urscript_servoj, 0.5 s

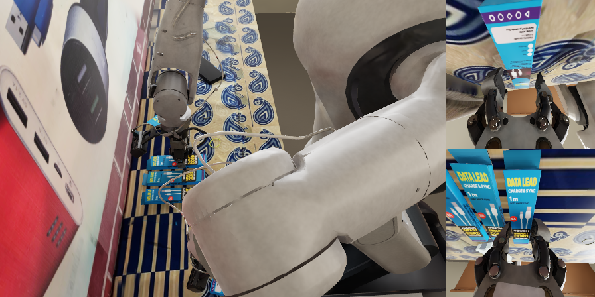R joints -164 81 122 -87 78 33 16, 371 -112 19, 0 0 -100, 1 -100 0, 40. L joints 163 59 -113 -109 -44 24 -27, 201 262 18, -28 7 -96, -31 -95 2, 61. Camera 288 519 797, -4 -65 -76, -100 5 0
servoj([-2.8629, 1.4122, 2.1331, -1.5227, 1.3536, 0.5729, 0.2792]) # right
rq_move(171) # right
servoj([2.8484, 1.0335, -1.9738, -1.9078, -0.7645, 0.4109, -0.4761]) # left
rq_move(127) # left

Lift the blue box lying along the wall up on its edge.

servoj([-2.8611, 1.4171, 2.1229, -1.5185, 1.3510, 0.5583, 0.2809]) # right
rq_move(140) # right
servoj([2.8458, 1.0497, -1.9581, -1.9003, -0.7787, 0.3971, -0.4680]) # left
rq_move(169) # left
